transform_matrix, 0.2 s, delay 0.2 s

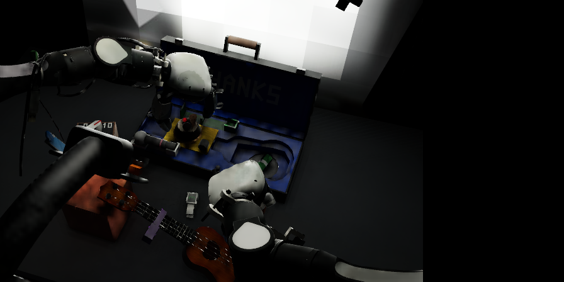R 312 -109 144, -4 34 -94, 94 34 8, 34, tips -48 -101 66, -48 -41 72, -30 -74 2, -42 -74 -12, -52 -71 -29. L 532 73 126, -12 -9 -99, 64 -77 -1, 68, tips 7 -116 80, 8 -23 82, 18 -73 14, 36 -72 6, 55 -70 -2. Camera -148 -204 938, 60 20 -77, 31 -95 0
right matrix: -0.349 0.937 -0.037 0.312 0.878 0.340 0.336 -0.109 0.327 0.084 -0.941 0.144; gripper: 0.034; thumb: -0.048 -0.101 0.066; index: -0.048 -0.041 0.072; middle: -0.030 -0.074 0.002; ring: -0.042 -0.074 -0.012; little: -0.052 -0.071 -0.029
left matrix: 0.759 0.640 -0.121 0.532 0.634 -0.769 -0.086 0.073 -0.148 -0.011 -0.989 0.126; gripper: 0.068; thumb: 0.007 -0.116 0.080; index: 0.008 -0.023 0.082; middle: 0.018 -0.073 0.014; ring: 0.036 -0.072 0.006; little: 0.055 -0.070 -0.002

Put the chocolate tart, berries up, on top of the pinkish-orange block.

right matrix: -0.590 0.806 -0.048 0.366 0.773 0.581 0.254 -0.146 0.232 0.113 -0.966 0.156; gripper: 0.029; thumb: -0.048 -0.100 0.066; index: -0.048 -0.042 0.071
left matrix: 0.740 0.667 -0.092 0.562 0.662 -0.745 -0.083 0.086 -0.124 0.000 -0.992 0.120; gripper: 0.075
